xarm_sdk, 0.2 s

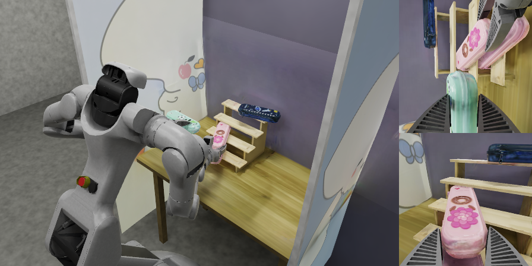R 636 112 127, 89 32 -32, 35 -94 4, 77. L 564 251 215, 93 -6 -35, -35 3 -93, 47. Base. Camera -564 -753 1215, 64 52 -56, 63 -77 0
right.set_servo_cartesian([636.0, 112.3, 127.2, 172.4, -71.5, 27.8])
right.set_gripper_position(547)
left.set_servo_cartesian([563.7, 251.0, 215.0, -110.8, 0.2, -93.7])
left.set_gripper_position(330)
base.move(0.0, 0.0, 0.0)

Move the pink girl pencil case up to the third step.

right.set_servo_cartesian([636.1, 113.5, 129.0, 173.3, -70.4, 27.2])
right.set_gripper_position(475)
left.set_servo_cartesian([563.6, 250.9, 214.9, -110.9, 0.3, -93.6])
left.set_gripper_position(257)
base.move(-0.2, 0.1, 0.0)
